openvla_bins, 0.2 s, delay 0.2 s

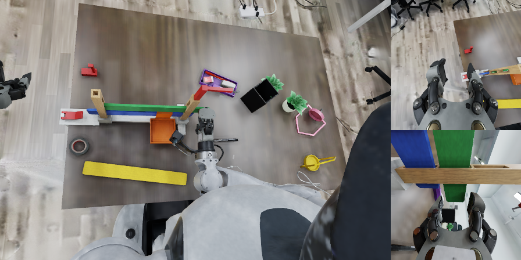R 29 -64 820, -6 -97 25, 25 -26 -93, 61. L -445 -138 560, -4 -65 75, 96 18 21, 47. Camera 875, 26 -24 -94

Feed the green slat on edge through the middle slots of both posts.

146 134 131 128 128 128 131 128 128 128 128 128 128 99
